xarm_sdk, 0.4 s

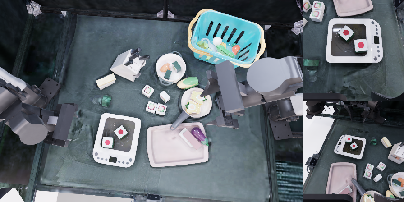R -60 -128 273, -13 73 -67, 99 16 -2, 74. L -106 286 111, -6 -56 -83, -99 12 0, 74. Camera -188 14 791, 27 1 -96, 5 -100 0
right.set_servo_cartesian([-59.6, -127.6, 273.2, -178.5, -48.2, 98.3])
right.set_gripper_position(850)
left.set_servo_cartesian([-105.6, 285.6, 110.8, -179.7, -34.0, -97.1])
left.set_gripper_position(850)

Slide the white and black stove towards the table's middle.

right.set_servo_cartesian([-59.6, -127.7, 272.9, -178.5, -48.2, 98.4])
left.set_servo_cartesian([-103.7, 287.5, 107.1, -179.1, -33.5, -97.3])
